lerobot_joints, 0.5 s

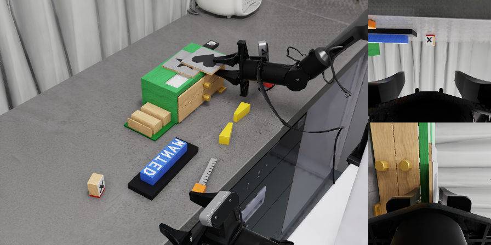R joints 23 96 -37 13 -47 85, 432 -166 113, 97 22 -15, 15 0 99, 33. L joints 0 0 1 7 12 -9, 184 303 105, 99 2 -14, -2 100 -3, 89. Camera -188 752 806, 49 -60 -63, -78 -63 0
{"right_j1.pos": 22.7, "right_j2.pos": 96.3, "right_j3.pos": -36.9, "right_j4.pos": 12.7, "right_j5.pos": -46.8, "right_j6.pos": 85.5, "right_grip.pos": 37, "left_j1.pos": -0.3, "left_j2.pos": -0.3, "left_j3.pos": 1.5, "left_j4.pos": 7.5, "left_j5.pos": 11.7, "left_j6.pos": -9.3, "left_grip.pos": 100}

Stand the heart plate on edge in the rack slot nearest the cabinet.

{"right_j1.pos": 22.6, "right_j2.pos": 95.9, "right_j3.pos": -36.7, "right_j4.pos": 12.4, "right_j5.pos": -47.1, "right_j6.pos": 85.9, "right_grip.pos": 36, "left_j1.pos": -0.3, "left_j2.pos": -0.3, "left_j3.pos": 1.5, "left_j4.pos": 7.5, "left_j5.pos": 11.7, "left_j6.pos": -9.3, "left_grip.pos": 100}
